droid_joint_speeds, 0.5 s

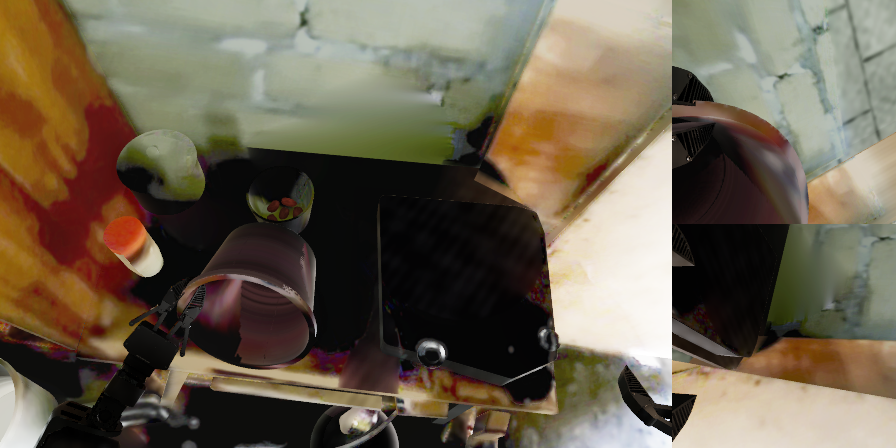R joints 9 -13 -57 -139 -2 55 76, 366 -452 242, 90 33 -29, 35 -94 2, 94. L joints 24 45 7 -110 17 -30 -9, 448 276 227, 83 -50 23, -36 -81 -47, 11. Camera 155 21 995, 48 2 -88, 5 -100 0

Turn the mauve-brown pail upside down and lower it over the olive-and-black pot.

[0.00, 0.00, 0.00, 0.00, 0.00, 0.00, 0.00, 0.00, -0.41, -0.24, -0.22, 0.78, -0.29, -0.83, -0.09, 1.00]
